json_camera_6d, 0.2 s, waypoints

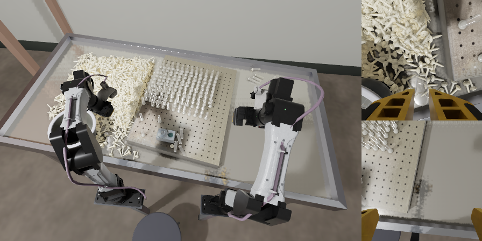R 263 -5 708, 2 5 100, 100 7 -2, 94. L -336 -42 884, 14 27 95, 90 37 -23, 12. Camera 958, 2 -49 -87
{"right": {"position": [0.263, -0.005, 0.708], "rotation": [0.075, -0.996, 0.053, 0.997, 0.074, -0.024], "gripper": 0.094}, "left": {"position": [-0.336, -0.042, 0.884], "rotation": [0.414, -0.890, 0.189, 0.900, 0.370, -0.232], "gripper": 0.012}}

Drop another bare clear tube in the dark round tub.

{"right": {"position": [0.263, -0.005, 0.708], "rotation": [0.075, -0.996, 0.051, 0.997, 0.074, -0.023], "gripper": 0.094}, "left": {"position": [-0.367, -0.045, 0.867], "rotation": [0.407, -0.900, 0.154, 0.905, 0.375, -0.203], "gripper": 0.008}}
